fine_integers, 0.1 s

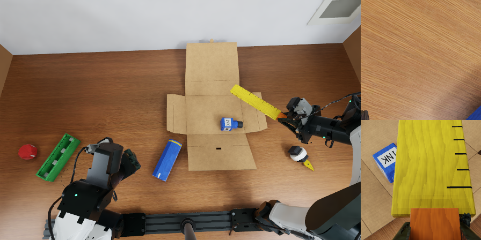R 301 -313 193, 53 59 -61, 75 -66 2, 20. L 197 204 125, 49 -4 -87, 41 -87 27, 73. Camera 68 20 797, 37 -1 -93, -4 -100 -1
30079,-31300,19269,-23145,-10639,-11415,1973,19696,20355,12534,28020,7178,7139,7330

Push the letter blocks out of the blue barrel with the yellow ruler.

30053,-31283,19261,-23153,-10609,-11405,1568,18837,17315,11895,28925,2953,8060,7446
